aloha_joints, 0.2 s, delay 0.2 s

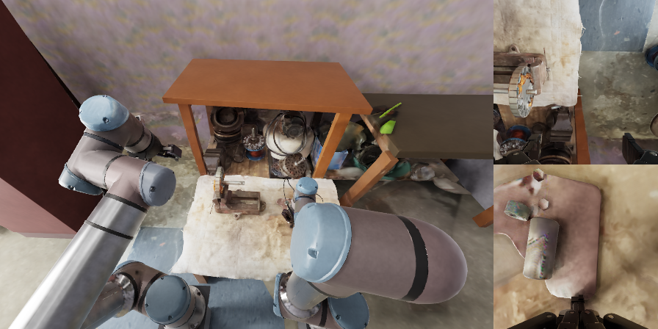R joints 80 -91 144 -143 -89 198, 346 -177 14, 0 3 -100, -45 -89 -2, 0. L joints 73 -127 112 -103 -80 -16, 372 330 422, 49 2 -87, -3 100 1, 88. Camera -114 20 895, 70 3 -71, 4 -100 -1
[1.269, -2.216, 1.958, -1.789, -1.402, -0.275, 1.00, 1.404, -1.594, 2.513, -2.489, -1.546, 3.450, 0.00]

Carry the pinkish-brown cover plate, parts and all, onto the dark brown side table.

[1.269, -2.216, 1.958, -1.789, -1.402, -0.275, 1.00, 1.391, -1.593, 2.511, -2.488, -1.546, 3.410, 0.00]
